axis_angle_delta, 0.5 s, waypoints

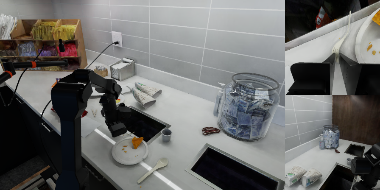R 292 194 24, 8 -3 -100, -33 -95 1, 5. Camera -63 -350 567, 61 63 -48, 71 -70 -1

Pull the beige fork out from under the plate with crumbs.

position: -1.2 0.7 1.5; rotation: 0.03 -0.03 1.00 6.0; gripper: 0.1
